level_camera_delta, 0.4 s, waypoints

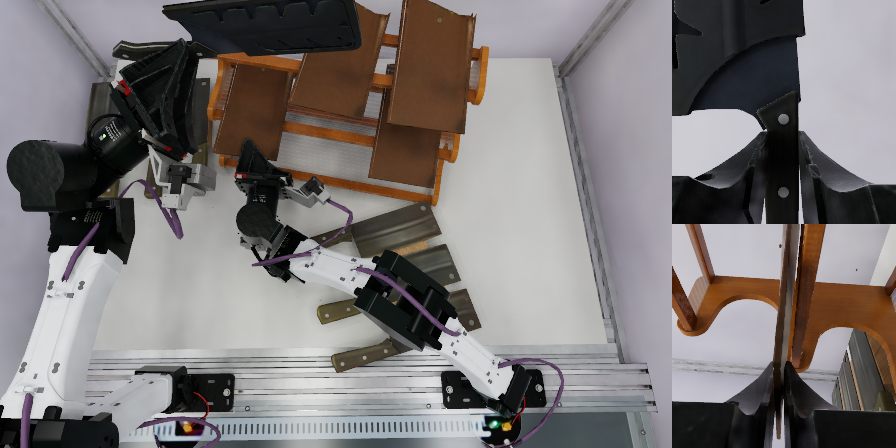R -151 717 388, 9 -5 99, 2 100 4, 6. L -173 420 342, 80 -28 54, 22 96 17, 22. Camera 885, 1 95 31, 100 -1 0

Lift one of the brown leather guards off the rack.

R503466457500501495494 L500501498500500500478
